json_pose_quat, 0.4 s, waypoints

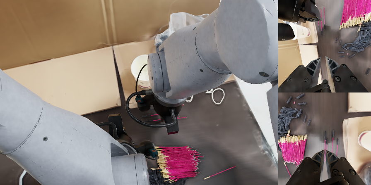R 377 -106 44, -1 0 -100, 100 -1 -1, 1. L 334 26 95, 57 -2 -82, -82 3 -57, 12. Camera 100 7 845, 41 -6 -91, -16 -99 0
{"right": {"position": [0.377, -0.106, 0.044], "rotation": [0.003, -0.709, -0.705, 0.003], "gripper": 0.001}, "left": {"position": [0.334, 0.026, 0.095], "rotation": [0.210, -0.661, 0.687, -0.216], "gripper": 0.012}}

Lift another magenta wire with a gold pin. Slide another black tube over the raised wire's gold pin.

{"right": {"position": [0.369, -0.108, 0.015], "rotation": [0.000, -0.707, -0.707, -0.001], "gripper": 0.000}, "left": {"position": [0.299, 0.055, 0.089], "rotation": [0.142, -0.665, 0.718, -0.145]}}
